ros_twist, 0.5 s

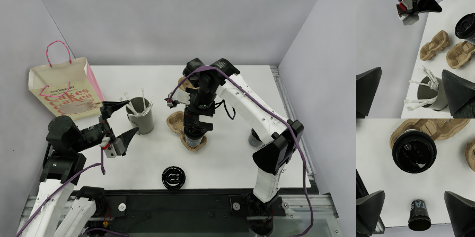R 279 -89 213, 5 20 -98, 100 -7 3, 95. L 227 157 303, 45 -89 -4, -53 -24 -82, 94. Camera -112 10 854, 52 -1 -86, 0 -100 1

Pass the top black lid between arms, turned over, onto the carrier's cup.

finished: true
